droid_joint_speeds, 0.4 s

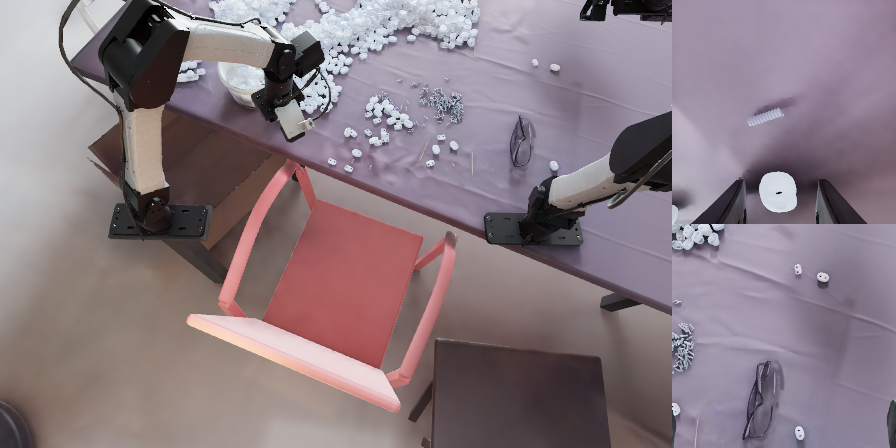R joints -12 76 99 -84 -6 -11, 272 -443 318, 50 -1 -87, 0 -100 1, 98. L joints -46 115 76 -50 -14 98, 280 166 14, 19 16 -97, -59 81 2, 33. Camera -316 11 812, 37 1 -93, 3 -100 0

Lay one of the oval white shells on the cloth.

[0.00, 0.00, 0.00, 0.00, 0.00, 0.00, 0.00, 0.00, 0.00, 0.01, -0.01, 0.00, 0.00, 0.70]
